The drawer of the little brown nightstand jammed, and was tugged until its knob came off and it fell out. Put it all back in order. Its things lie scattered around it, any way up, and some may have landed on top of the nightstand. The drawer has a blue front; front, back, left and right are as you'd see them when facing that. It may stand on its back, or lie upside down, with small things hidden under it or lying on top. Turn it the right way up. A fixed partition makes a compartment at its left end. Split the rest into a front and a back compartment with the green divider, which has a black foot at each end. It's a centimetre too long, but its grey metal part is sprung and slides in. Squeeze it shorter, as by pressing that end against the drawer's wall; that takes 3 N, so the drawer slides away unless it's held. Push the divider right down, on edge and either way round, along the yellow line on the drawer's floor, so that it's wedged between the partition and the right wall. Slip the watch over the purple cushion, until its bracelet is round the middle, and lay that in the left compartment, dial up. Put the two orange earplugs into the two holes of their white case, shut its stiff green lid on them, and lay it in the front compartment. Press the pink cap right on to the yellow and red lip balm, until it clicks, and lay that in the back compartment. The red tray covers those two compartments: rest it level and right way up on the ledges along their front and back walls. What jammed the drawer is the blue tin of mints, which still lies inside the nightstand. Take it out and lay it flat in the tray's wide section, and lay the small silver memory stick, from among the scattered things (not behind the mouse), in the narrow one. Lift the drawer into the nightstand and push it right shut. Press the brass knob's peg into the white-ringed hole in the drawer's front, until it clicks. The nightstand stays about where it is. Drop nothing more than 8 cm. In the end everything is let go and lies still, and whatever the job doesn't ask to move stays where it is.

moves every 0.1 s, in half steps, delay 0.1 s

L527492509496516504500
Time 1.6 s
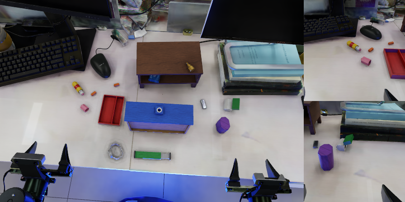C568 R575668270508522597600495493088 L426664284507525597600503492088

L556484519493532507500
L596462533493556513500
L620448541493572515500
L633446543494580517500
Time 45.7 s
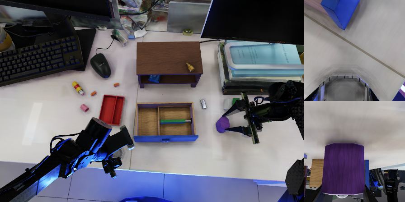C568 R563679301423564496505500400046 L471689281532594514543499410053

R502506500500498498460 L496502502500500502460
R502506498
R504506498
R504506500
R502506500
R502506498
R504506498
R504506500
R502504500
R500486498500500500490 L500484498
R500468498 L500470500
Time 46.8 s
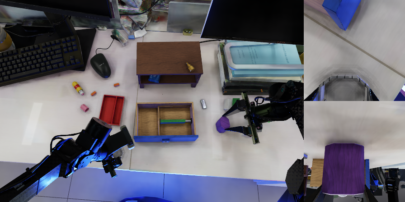C568 R563679301423564495506500400046 L470689281530594514543500410053

R485436487520482498490 L501446508485482491490
R467406475538464498490 L502430516470462483490
R449406469562444498490 L502444518453442474490
R436424464574430497490 L501464514441432472490
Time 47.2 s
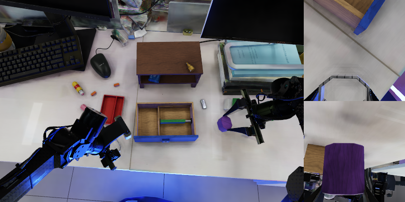C568 R559668298428569494527519406046 L470679285535594507559484421053

R431446470578424497490 L502472516437428470490
R430456481580422496490 L506468520437426468490
R427462489582420498490 L508466519437424468490
R425462493582420500490 L508464519437424468490
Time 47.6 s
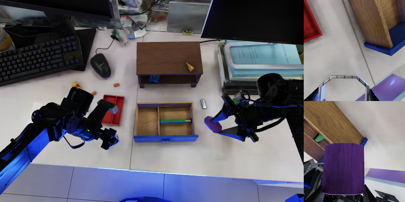C568 R546662293436576493568553449046 L469675290550586492581451469053

R421464498582418500490 L508462523436424466490
R420468502580418500490 L506460525438424466490
R416470508580418500490 L507460527438424466490
R415472512580418500490 L507458529438424466490
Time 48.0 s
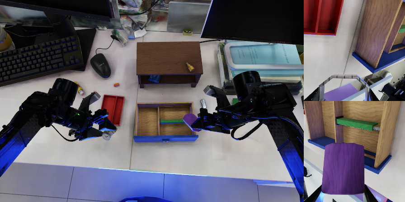C568 R532659293441581499579558519046 L468670295568573491571437531053

R411474519582416500490 L507460533438424466490
R410476523582416500490 L507460531438426466490
R407476531583416502490 L505456534438426466490
R403480535583416502490 L503454536440424464490
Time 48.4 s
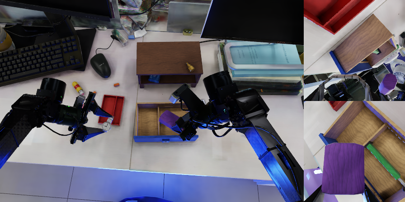C568 R515657296442581508553530580046 L467666301581559502534451580053

R398494544582418500490 L525456532449436469490
R393500553583418502490 L547456528457448472490
R410498547567434504490 L546466518476470480490
R433492537553450503490 L533478511491486489490
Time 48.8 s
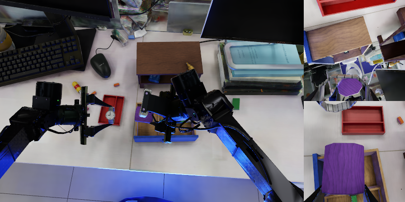C568 R498662305439578515507487599046 L473662305585550516498473596053

R462482520531472505490 L517486506499496494490
R481480508513486507490 L508486503
R490478499505494508490 L504486500
R492480497501496508490 L504486500
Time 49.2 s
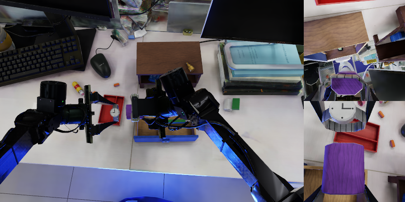C568 R494662307438576518496474597046 L474661306585550518495474596053

R492480497501498508490 L504488500
R492480497501496508490 L504488500
R492480497501496508490 L504488500
R494484497501498506490 L504492498
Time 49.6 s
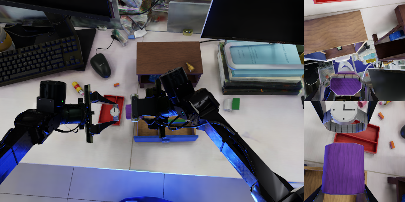C568 R493661307436575517495474597046 L474661306585549518495473596053

R496490496 L502494498
R498494498 L502496498
hold
hold
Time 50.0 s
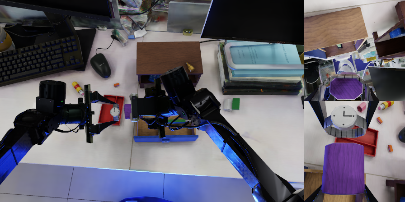C568 R493660307435574517495474596046 L475660306586548518495473596053

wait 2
L506500501498500498490
L512500501498502496490
L516500500497502494490
L516502502497502494490
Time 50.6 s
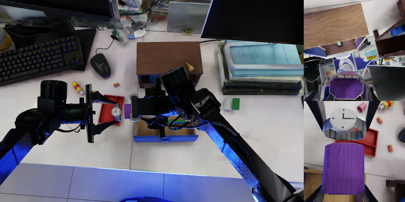C568 R493660307435574517495474596046 L476659306587547517495474596053

L512502503497500494490
L506502501
hold
hold
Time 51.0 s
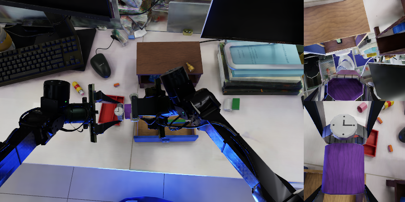C568 R493660307435574517495474596046 L478659306588544517495475597053

hold
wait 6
L506502499498500502490
L512502499496500502490
L510502501
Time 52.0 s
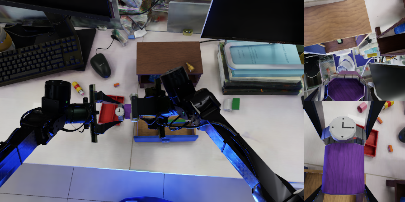C568 R493660307435574517495474596046 L480660305588545515496476597053

L509500505
L511500505
L511498505
L514498503
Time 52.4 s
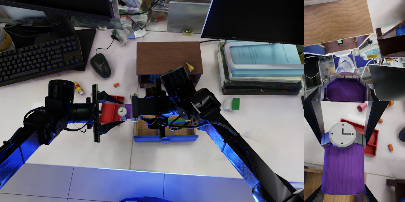C568 R494660307436575517496474597046 L481660306588546516495477597053

L516498500
L514498501
L510498503
L513500505
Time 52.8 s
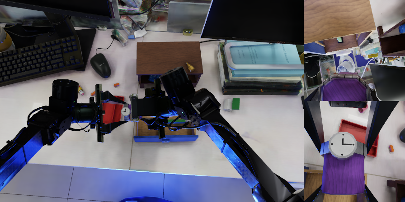C568 R493660307435574517495474597046 L483660306588545515495477597053

L510500503
L510500503
L512500503
L512500503
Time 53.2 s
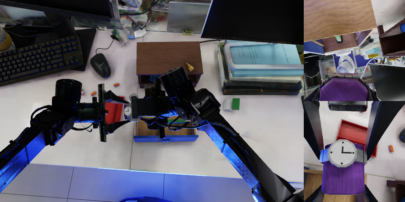C568 R493660307435574517495474596046 L486660306588545515495477597053

L512500503
L514500503
L510500503
L504500504
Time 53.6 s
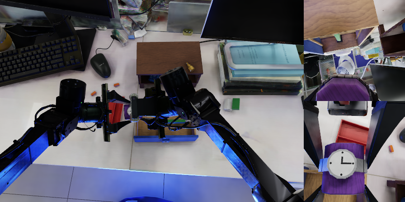C568 R493660307435574517495474597046 L488660306588545515495476597053

hold
hold
hold
L500500500500500500516
L500500498500500500516
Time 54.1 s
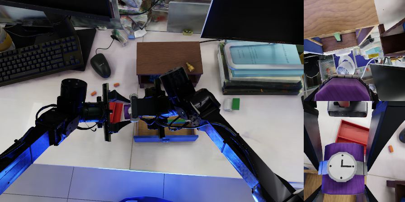C568 R493660307435574517495474596046 L488660306588545515495477597054

L500500500500500500513
hold
L480494498
L459490496
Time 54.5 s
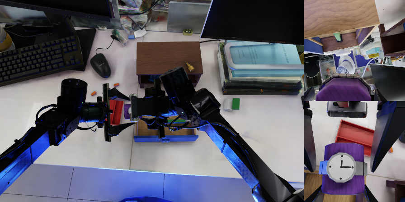C568 R493660307435574517495474596046 L488660306588545515496477597067

R541530492473506489490 L433488496511510505500
R583560486448512477490 L417492498521522512500
R569558483456510482490 L426508507542542524495
R528536479475504490490 L445524511557558533495
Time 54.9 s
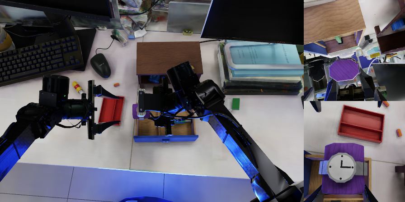C568 R504666307443582506501494600046 L474657309586550512507465593066

R494506484494496501490 L453534513564568536492
R493504491 L449534517568568538495
R497506492 L444534519568568540492
R497506492 L446534521568568540494
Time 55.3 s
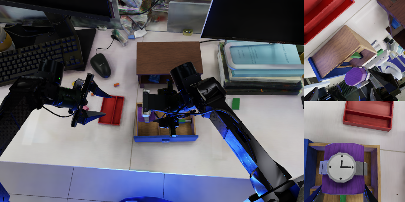C568 R503666306443582505500494600046 L466663314575566502551439560056

R499506494 L446534523566568540492
R500504496 L444534525566568540494
R500504496 L444532527566568540492
L445530529568568540494
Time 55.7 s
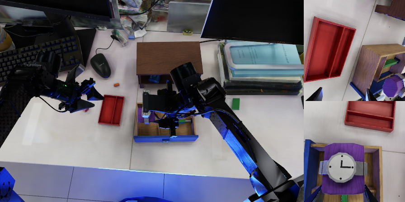C568 R503666305443582503499495600046 L456669319559581505580441505046

L445530535568568540492
L443528538570568539494
L445522537570568539492
L446520539570568539495
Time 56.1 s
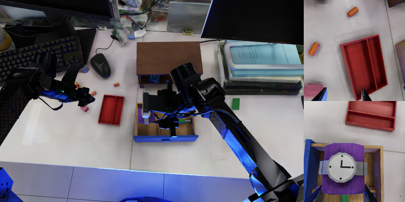C568 R503667305443582503499496600046 L447675325545588519581469451036

L457516534557554533495
L466510527545540526500
L482500518526522516500
L489496509513510507500
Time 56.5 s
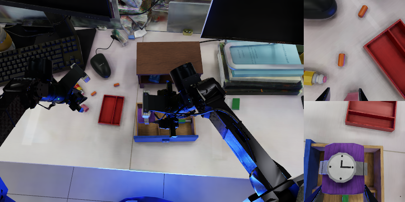C568 R503667305443582503499496600046 L441678329538587532567498426031

L494494503506504503500
L496496500
L496496500
L496496500
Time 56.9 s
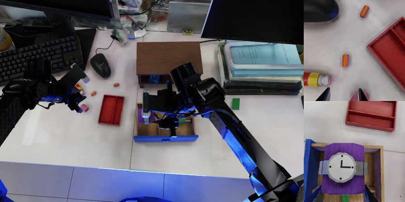C568 R503667305443582503499496600046 L441678329538586533566500425031

L496496500
L498498500
hold
hold
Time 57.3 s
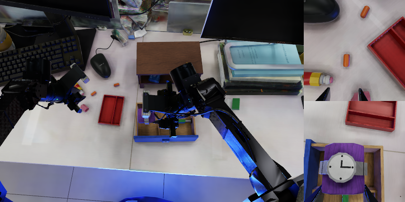C568 R503667305443582503499496600046 L440677329538586533566501425031

hold
R500520500
R500540500500502498490
R498530502
R497524508
R499526508
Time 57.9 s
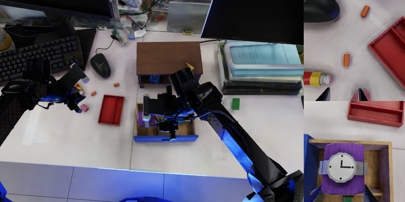C568 R503673304443582502499497600046 L440677329538586533566501425031

R501530506
R499526506
R499516508
R501514506
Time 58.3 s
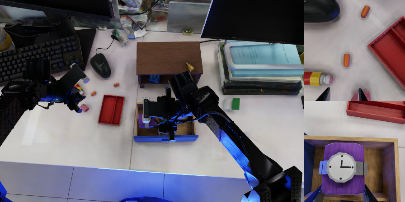C568 R503678304443582502499497600046 L440677329538586533566501425031

R501514506
R501514506
R501514506
R501516506
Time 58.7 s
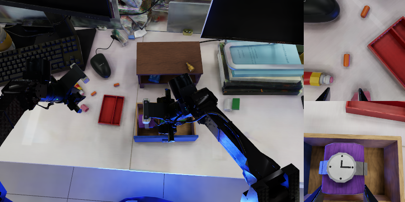C568 R503681304443582502499497600046 L440677329538586533566501425031

R501510506
R501504506
R501500506
R501500506
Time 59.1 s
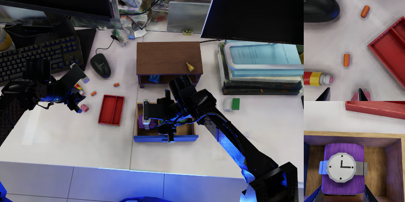C568 R503682305443582502499497600046 L440677329538586533566501425031

R501500506
R500500504
hold
hold
hold
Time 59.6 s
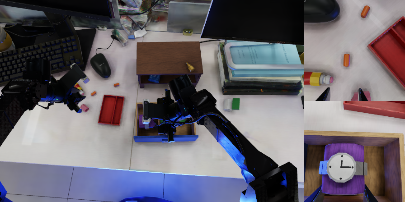C568 R503682305444583503500496600046 L440677329538586533566501425031

hold
R500498500500500500514
R500498500500500500507
hold
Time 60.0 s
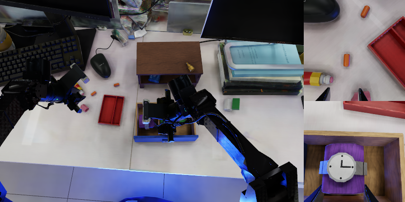C568 R503682305444583503500496600054 L440677329538586533566501425031

hold
R502480498
R502458498
R530442499500502496500
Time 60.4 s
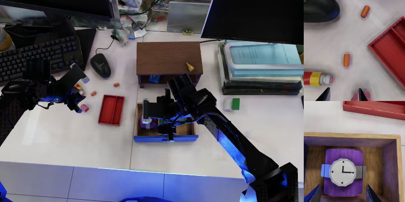C568 R503679305444583503500496600052 L440677329538586533566501425031

R558434500499504490500
R607456506498508482504
R641482508499510474500
R655496507499510470507
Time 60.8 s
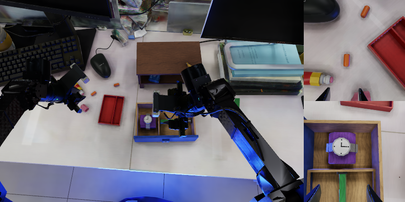C568 R523669308453588507506495600057 L440677329538586533566501425031

R653494507499508472505
R652494510499508470500
R650496514501510468500
R645512528500516456500
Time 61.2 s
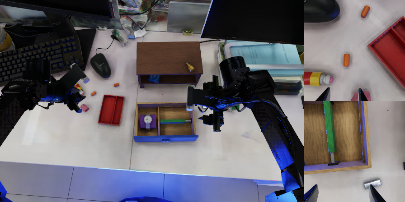C568 R548668311468594511512493599060 L440677329538586533566501425031

R641530543499520446500
R608536540497518452500
R581530528498514460500
R544514514500508478500
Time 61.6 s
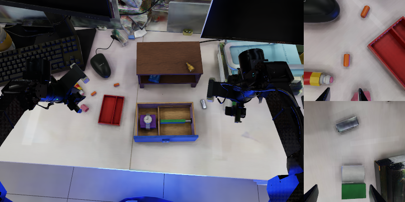C568 R570673319499599514520487597060 L440677329538586533566501425031

R520506504499504490500
R508502499
R506504497
R506504495
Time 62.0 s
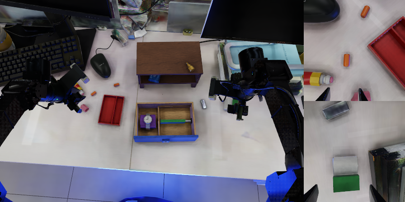C568 R571673320501599514521486597060 L440677329538586533566501425031

R506504495
R504504496
R502504498
hold
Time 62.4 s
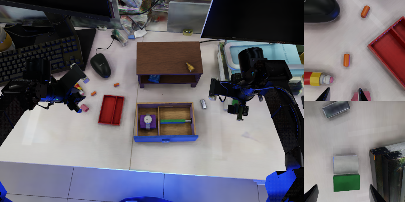C568 R571674320502599513521486597060 L440677329538586533566501425031

hold
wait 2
R500522502 L505514506
R502546504 L509528513
R503562510 L516546521
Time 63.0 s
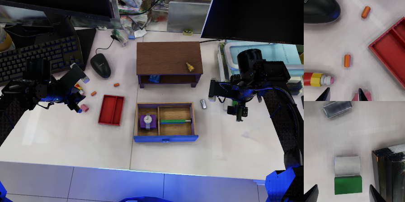C568 R571678319502599512521488597060 L441679331538586534565502424031

R504566516 L522560524
R503550514 L520552522
R501530512 L514542519
R501510510 L509528513
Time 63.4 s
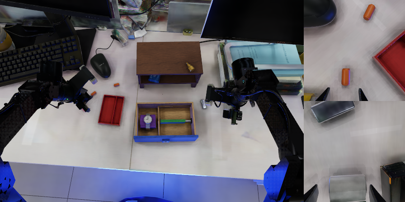C568 R572688321502599512521488597060 L445689334538586534565501424031

R501504506 L507522507
L502512504
L500508502
R500500502502502500460 L500506500498500498469
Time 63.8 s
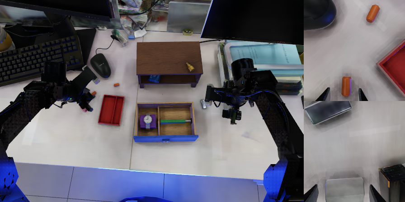C568 R572689321502599513521487597060 L445690335538586534565502424031

R500500502502502500460 L500506500498500498469
R500500502502500500460 L502506500498500498483
R500500502500500500460 L502504500498500498492
R500500502500500500460 L500504500498500500492
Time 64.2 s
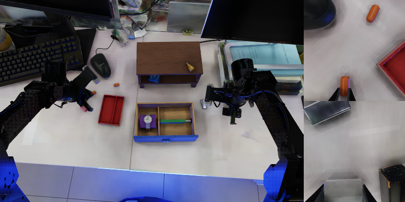C568 R572689321502599513522487597043 L446690336538586534565501424009

R500498502500500500460 L500504498498500500492
L500504498
L500504498
L498502496
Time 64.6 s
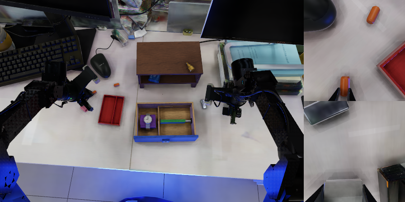C568 R572689321502599513522487597043 L446690336538586534565501424009

L498502496
L500504496
L500502496
L498502496
L498502498
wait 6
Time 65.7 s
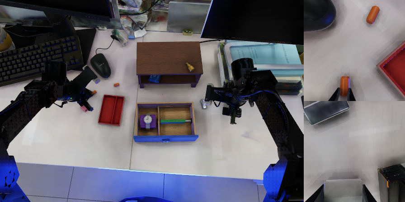C568 R572689321502599513522487597043 L446690336538586533565501424009

R500484500 L500484498
R500468500 L500466500
R484450483493518511490 L524440480487492495492
R467438469486538523490 L551414467479484488492
R445444451477560536490 L585414444462474482492
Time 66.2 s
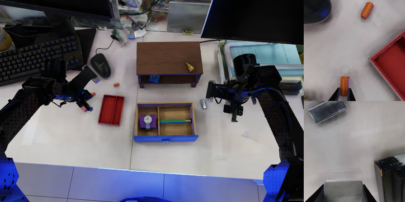C568 R570681320498600509532492594043 L449683331537589525569492428009

R434456442470572543490 L601432424448466479492
R430460438462578542490 L610442409437462476492
R428456441458580540490 L610440409437460476492
R428458441453580537490 L610440413437458476492
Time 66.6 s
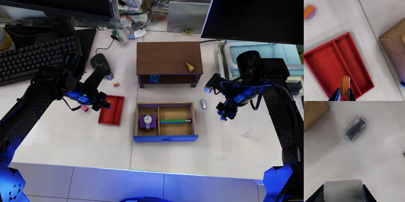C568 R557673309473596492574526562043 L470672313544590497581459457009

R428460441447578533490 L610442413437458476492
R428460445445578529490 L612440413435458474492
R428464445440576528490 L612436415435458474492
R428468445436574524490 L613434417437458474492
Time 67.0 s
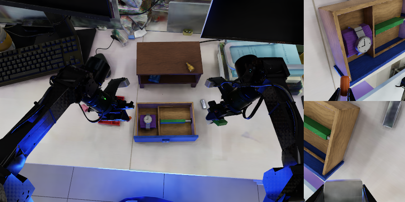C568 R547668300453586481585550516043 L488665297555580477581442495009

R431470446432572523490 L612430415437458474492
R431472446429568519490 L615428417437458474492
R433474448425568517490 L615426421437460472492
R433470450423564515490 L615442443449466475492
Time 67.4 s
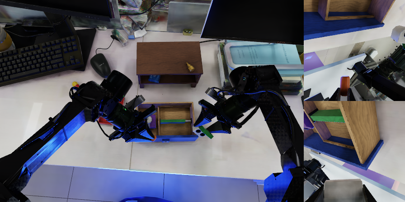C568 R536665290434569470574551456043 L507656280571561464571442540009

R433466454421562514490 L615456463462474478492
R446470465437548512490 L580476492480484484492
R459474476451536509490 L545486510493494487492
R477482488473520507490 L517490512499498490492
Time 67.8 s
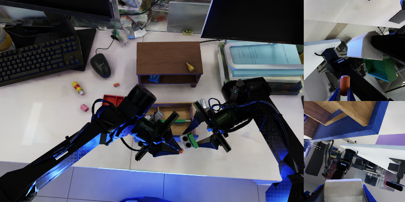C568 R526661283422553467553528420043 L522654275578551463562447558009

R487486495488510505490 L511484507501500490492
R492490499496504504490 L508476503503502490492
R494490499 L506478501503502490492
R494490499 L506478501503502490492
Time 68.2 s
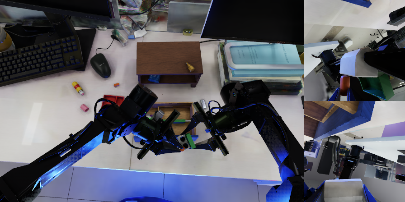C568 R526661283421551468550524417043 L523655275578551464561447559009

R494490499 L506478501503502490492
R496492498 L504482502503502492492
R498496498 L502488500
L502492500
